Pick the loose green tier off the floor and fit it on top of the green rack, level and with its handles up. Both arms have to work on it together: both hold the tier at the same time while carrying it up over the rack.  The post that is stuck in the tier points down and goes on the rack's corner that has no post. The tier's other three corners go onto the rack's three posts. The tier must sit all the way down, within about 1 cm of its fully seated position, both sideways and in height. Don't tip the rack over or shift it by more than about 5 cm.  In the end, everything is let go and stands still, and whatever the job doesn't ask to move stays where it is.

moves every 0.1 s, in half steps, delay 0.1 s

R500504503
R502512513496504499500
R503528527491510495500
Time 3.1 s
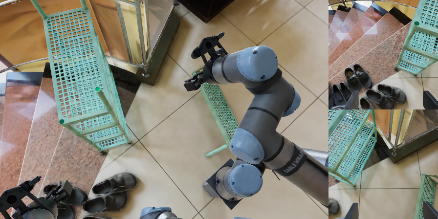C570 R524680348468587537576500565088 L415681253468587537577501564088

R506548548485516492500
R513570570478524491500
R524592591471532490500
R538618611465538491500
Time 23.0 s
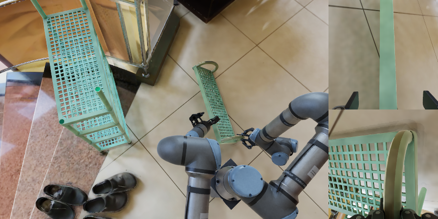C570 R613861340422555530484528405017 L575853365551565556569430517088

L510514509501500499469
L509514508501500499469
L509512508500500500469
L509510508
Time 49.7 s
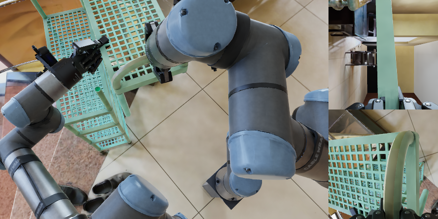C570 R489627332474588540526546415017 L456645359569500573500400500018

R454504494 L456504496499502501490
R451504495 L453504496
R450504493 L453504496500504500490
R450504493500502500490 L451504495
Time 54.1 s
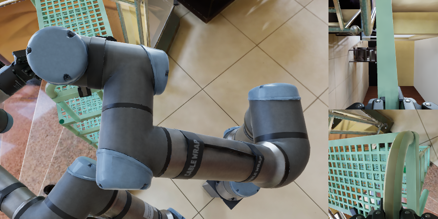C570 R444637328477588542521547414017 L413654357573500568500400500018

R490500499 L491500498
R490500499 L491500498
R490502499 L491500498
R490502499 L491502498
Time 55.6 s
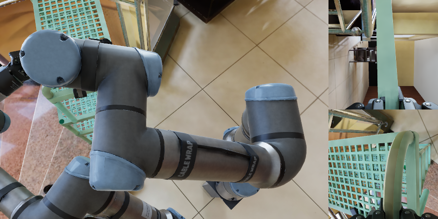C570 R441638328476587543519547414017 L410655357573500568500400500018

R456516498506500500490 L456512501
R455518500 L456512501
R459516498 L459512501504500498490
R459518501 L460514502
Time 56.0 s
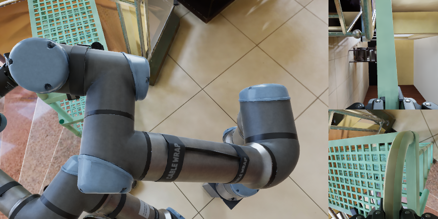C570 R436640328477587544519549415017 L405657357574499568500400499018

R459518504 L461516505
R458520505 L461518505
R458520505503500500490 L458518505501500501490
R457522507 L459520507
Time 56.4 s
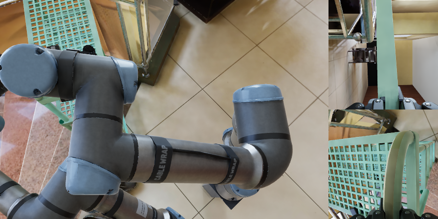C570 R431642328477586545519549415017 L401659358574498568500400497018

R459520507 L459518507
R461520505 L462518507
R465520506 L466518505500502500490
R469520508 L471518506
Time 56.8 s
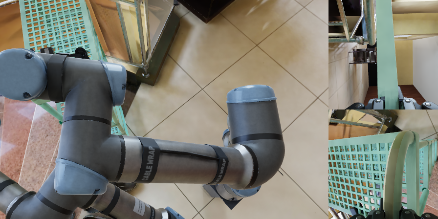C570 R426645328477586546519550416017 L396661359574498568501400497018

R473520506 L475518504
R476518506 L478518504
R479518506 L480516504
R482516505 L482516503
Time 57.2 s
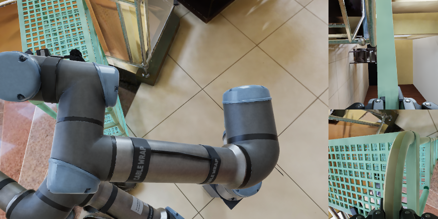C570 R423647329477586546519550416017 L393663359574498567501400497018

R483516504 L485514502
R489516504 L487514502
R492516503 L492514501
R496516502 L494514500
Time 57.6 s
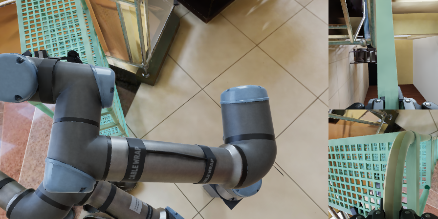C570 R421649329477586546519550416017 L391665360574498567500400497018

R499514501 L497512500
R499514501 L500512500
R501512501 L501510499
R501510501 L501510499
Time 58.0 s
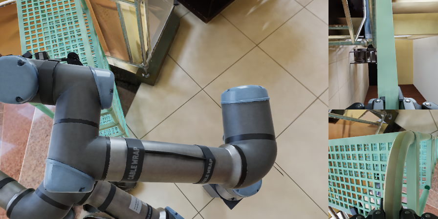C570 R421651330477586546519550416017 L390667360574498567500400497018

R501510501 L501508499
R501508501 L501508499
R501508501 L501508499
R501508501 L501508499
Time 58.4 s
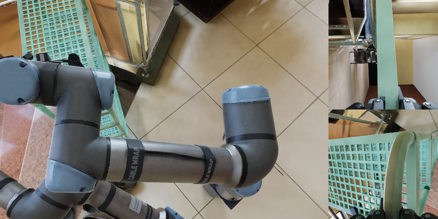C570 R421652330477586546519550416017 L390668360574498567500400497018

R501508501 L501508499
R501508501 L501508499
R501508501 L501506499
R501508501 L501506499
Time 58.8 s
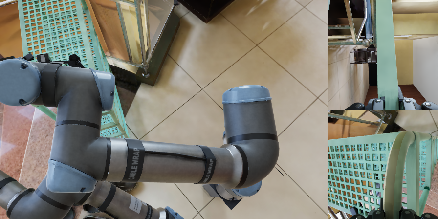C570 R421653330477586546519550416017 L390669360574498567500400497018

R501508501 L501506499
R501508501 L501506499
R501506501 L501504499
hold
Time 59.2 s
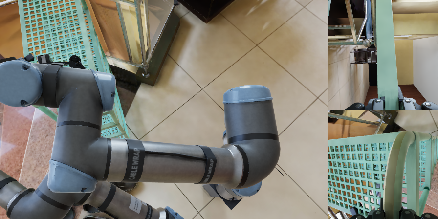C570 R421654330477586546519550416017 L390670360574498567500400497018

hold
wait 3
R503504500 L503502500
R503508500 L503506500501500501490
R504510501 L503508500
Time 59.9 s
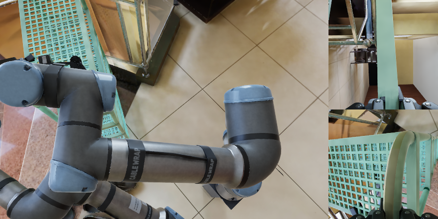C570 R421655330477586546520550416017 L390671360574498567500400497018

R503512500 L503510500
R501512501 L503510500
R501512501 L503510500
R500510500 L501510501
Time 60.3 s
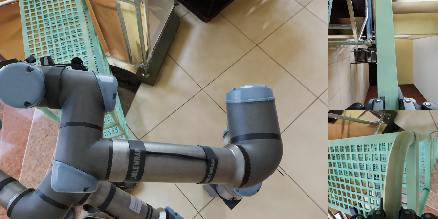C570 R421656330477586546520550416017 L390672360574498567500400497018

R500508500 L500508500
R500506500501498501490 L499506499501498501490
R500504500 L499504499
hold
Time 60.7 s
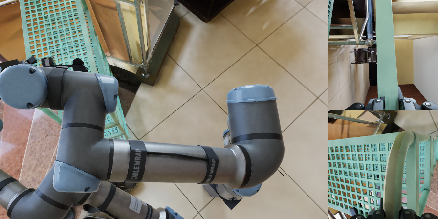C570 R421658330477586546520550416017 L390673360574498567500400497018

R499500501
R500500500 L500498500
R500500500501502501490 L501498501
R500500500500504500490 L503500503500502500490
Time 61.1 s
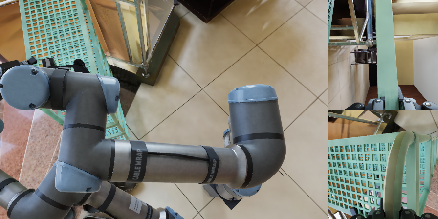C570 R421658330476586546520551416017 L390674360574498568501400496018

L504500504
L504500504
R499500499 L504502504
R497504500 L503506503
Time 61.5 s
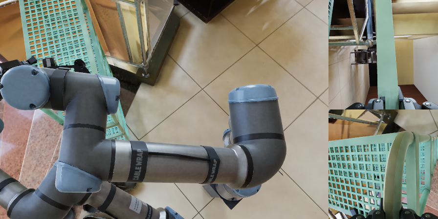C570 R422658330477586546519551416017 L390673360574498567501400496018

R497504500 L501506501
R497506500 L501508501
R497506500 L500508500
R497508500 L500510500
R497506500 L500508500
R497506500 L500508500
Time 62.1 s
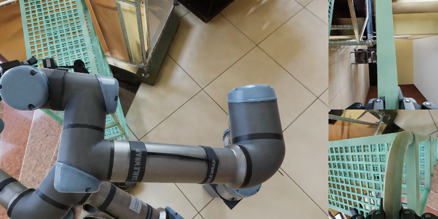C570 R421658330477586546519550416017 L390674360574498567501400496018

R499504499 L500506500
R500504500 L500504500
R500504500 L500504500
L500504500
L500504500
L500504500
L500504500
L500504500
L500504500
L500504500
L500504500
R500504500500498500531 L500504500499500499530
R500504500500498500531 L500504500499500499530
